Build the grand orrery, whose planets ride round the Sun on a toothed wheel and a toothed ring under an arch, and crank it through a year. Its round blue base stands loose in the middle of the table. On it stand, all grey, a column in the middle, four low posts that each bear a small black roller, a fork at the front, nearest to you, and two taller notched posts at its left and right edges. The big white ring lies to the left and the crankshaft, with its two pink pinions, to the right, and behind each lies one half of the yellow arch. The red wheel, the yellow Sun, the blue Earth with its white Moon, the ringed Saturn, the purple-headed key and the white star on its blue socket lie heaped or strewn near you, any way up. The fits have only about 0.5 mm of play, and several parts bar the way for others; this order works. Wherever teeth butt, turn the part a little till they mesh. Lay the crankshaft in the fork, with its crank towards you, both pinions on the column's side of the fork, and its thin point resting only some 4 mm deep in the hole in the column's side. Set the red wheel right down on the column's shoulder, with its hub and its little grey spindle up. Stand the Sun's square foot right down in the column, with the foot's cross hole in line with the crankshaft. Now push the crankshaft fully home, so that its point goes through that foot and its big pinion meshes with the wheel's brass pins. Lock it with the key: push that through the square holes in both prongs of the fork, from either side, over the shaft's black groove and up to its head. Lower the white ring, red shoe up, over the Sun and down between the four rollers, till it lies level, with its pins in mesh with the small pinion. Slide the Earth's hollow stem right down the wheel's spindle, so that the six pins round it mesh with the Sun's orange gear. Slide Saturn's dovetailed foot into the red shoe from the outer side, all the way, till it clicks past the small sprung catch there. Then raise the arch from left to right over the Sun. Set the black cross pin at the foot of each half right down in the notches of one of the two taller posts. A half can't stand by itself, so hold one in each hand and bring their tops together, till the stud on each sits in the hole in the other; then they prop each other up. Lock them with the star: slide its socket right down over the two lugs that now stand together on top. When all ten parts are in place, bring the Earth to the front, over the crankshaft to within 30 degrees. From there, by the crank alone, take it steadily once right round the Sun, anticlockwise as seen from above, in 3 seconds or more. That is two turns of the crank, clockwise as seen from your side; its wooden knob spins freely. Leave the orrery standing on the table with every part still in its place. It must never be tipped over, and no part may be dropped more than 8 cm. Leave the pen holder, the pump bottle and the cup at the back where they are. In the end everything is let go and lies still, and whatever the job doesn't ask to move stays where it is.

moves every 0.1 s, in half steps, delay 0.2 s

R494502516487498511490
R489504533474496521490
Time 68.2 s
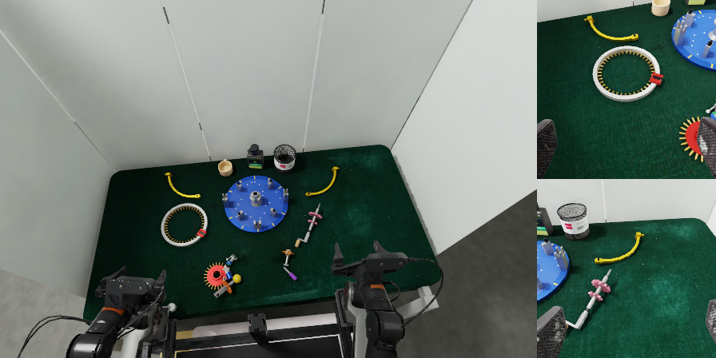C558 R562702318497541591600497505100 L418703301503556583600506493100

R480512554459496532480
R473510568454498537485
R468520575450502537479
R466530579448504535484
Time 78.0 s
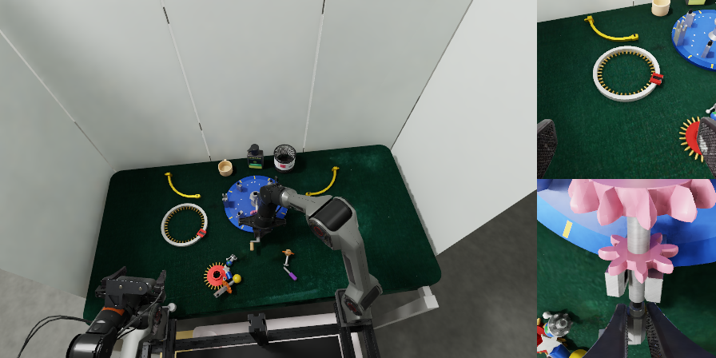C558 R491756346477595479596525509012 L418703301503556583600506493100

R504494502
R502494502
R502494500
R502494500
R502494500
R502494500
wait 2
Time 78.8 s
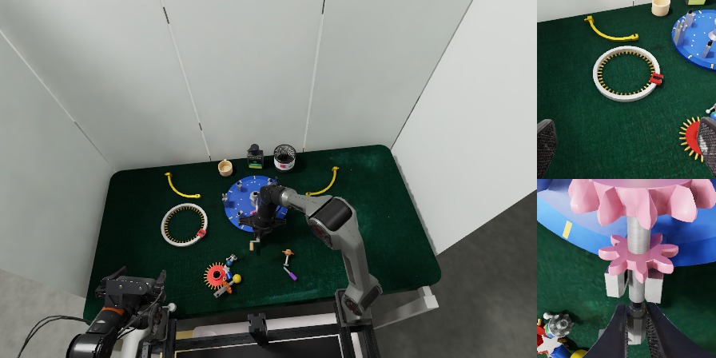C558 R491755346477595479596526509012 L418703301503556583600506493100

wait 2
R502500498494496499490
R502500498486496499490
R504498498480494496490
R504502500478496496490
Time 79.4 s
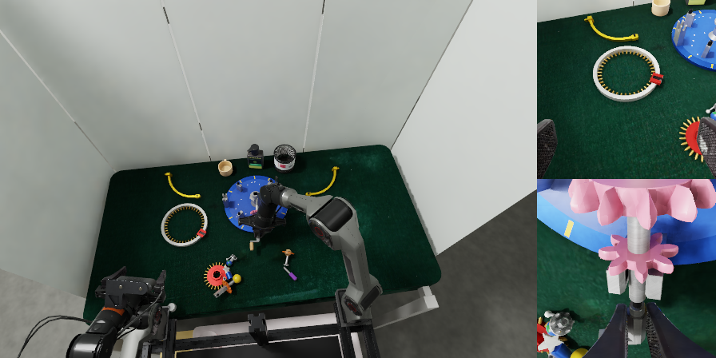C558 R491755346477595478596526510012 L418703301503556583600506493100

R503504506482498496490
R501506510486498499490
R501508510492500499490
R501510510
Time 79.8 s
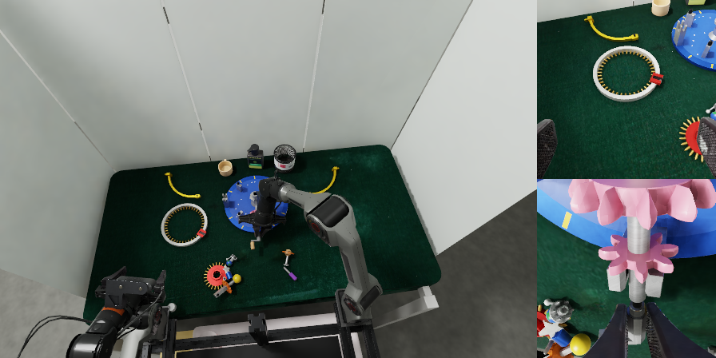C558 R492753346480593469596525510012 L418703301503556583600506493100

R499510510
R499510510
R501508510
R501510508
R499508508
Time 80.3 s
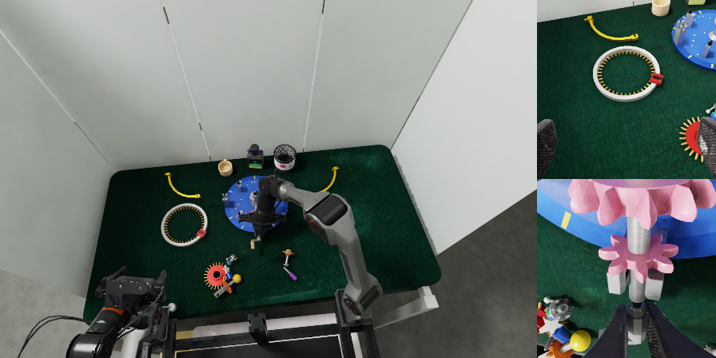C558 R492753346480592466596525510012 L418703301503556583600506493100

R499508508
R499504508
R500502504
R500502504
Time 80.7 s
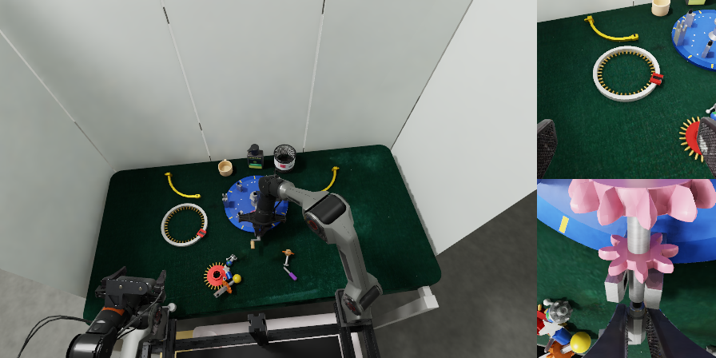C558 R492754346480592465596525510013 L418703301503556583600506493100

R500502504
hold
hold
R500502504
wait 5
R500502500498500500514 L509508507489494487495
R500500500498500500510 L519516512481490472495
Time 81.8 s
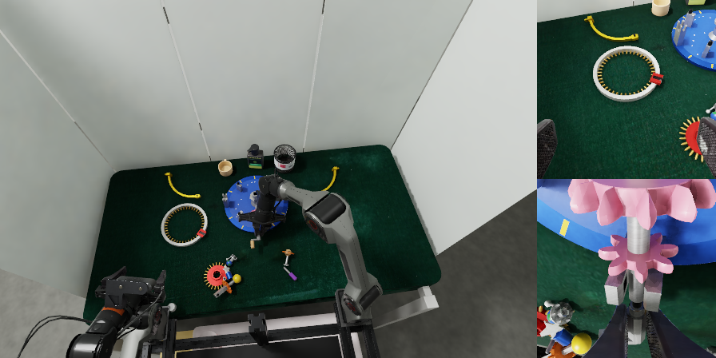C558 R492754347480592466596525509013 L418703301503556583600506493100

R505480507504502502507 L530526517466482456491
R503454508510502505500 L538532522459478446493
R511438513513504507500 L542536522454472443490
R515430514515506510500 L542536520453468445493
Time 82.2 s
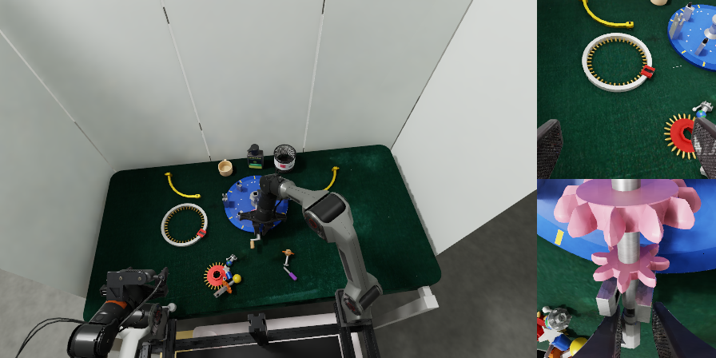C558 R493755349479592467597525508022 L421706303506565576600491500091

R536432506521498512500 L542534518453466447490
R552436499525490515500 L541534516453462449493
R583438492535482516500 L539536514451460451490
R604440491543476516500 L537536514448458454493
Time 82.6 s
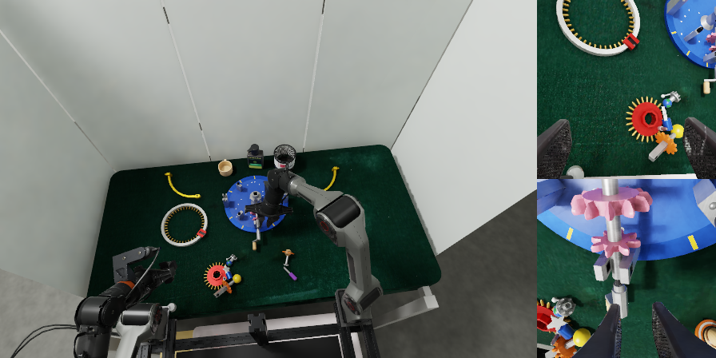C558 R498745352475594476596527509022 L427712305516580558591465523078

R616440488553474515500 L537536512448454458491
R618442490559474512500 L535536510448454460494
R617442492566478507500 L535534508447452464491
R617442494570480501500 L534536505447452466493
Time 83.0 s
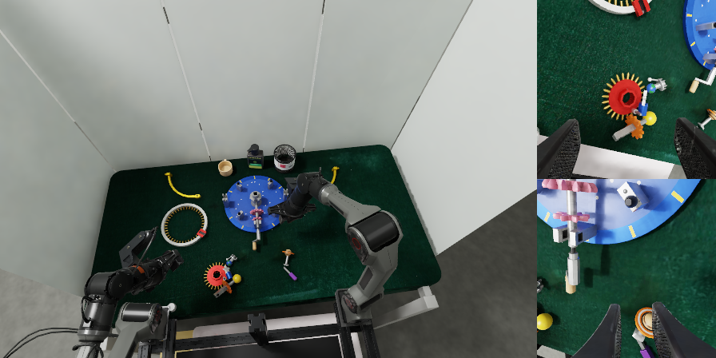C558 R517736352469595496592531525022 L432718307525589539571456555065

R611446495571484493500 L532534505447448470491
R605448497569488489500 L532536503447448472493
R583458496558492486500 L532536501444448474491
R563466496546494487500 L532536499444448476494
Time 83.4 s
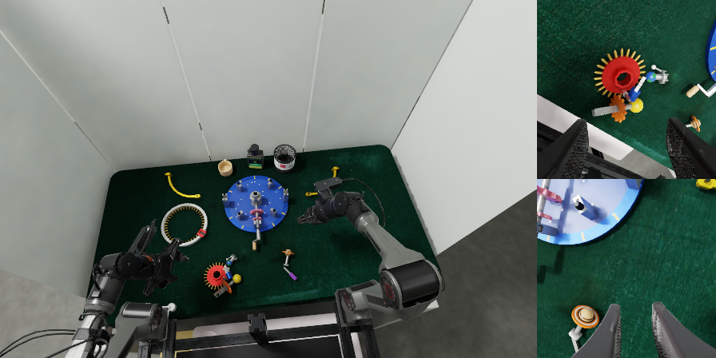C558 R539727351469591529589517542022 L437723308533592520545466583053

R531478495527494493500 L530536497444446480491
R509488495514494497500 L528534497443446484493
R494494495506496501500 L527534495441446486491
R490496495 L527536493441446488494
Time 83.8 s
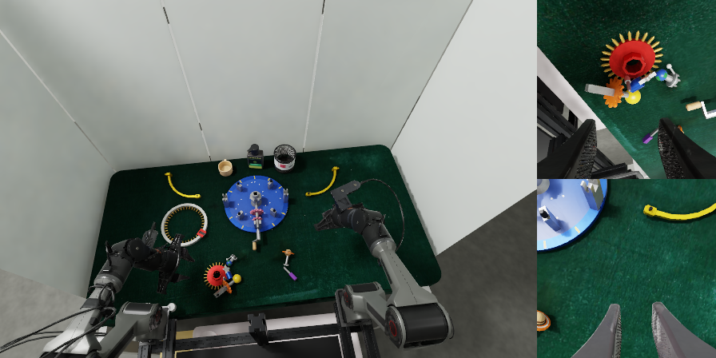C558 R550723351475584548589500546022 L442729308541591502515491598042

R488496495 L527536491441446492493
R488494495 L525536491440446494495
R490496497 L525534489438448496500
R490498497 L526534485438448498500
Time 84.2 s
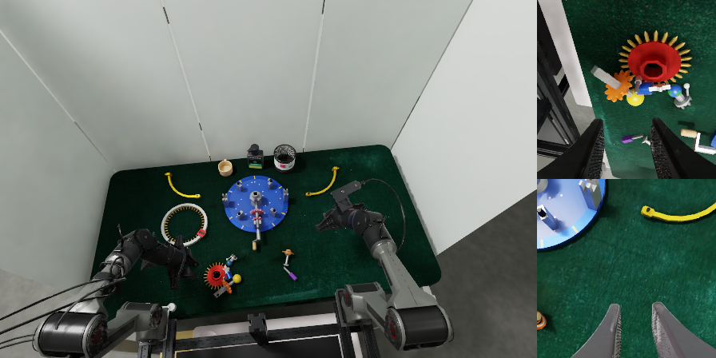C558 R550723351475583549589499546022 L446735308548587486485523596031

R492498497 L524534482438448502500
R496498500 L524534482437448504500
L524536480437450506500
L524536478437450506500
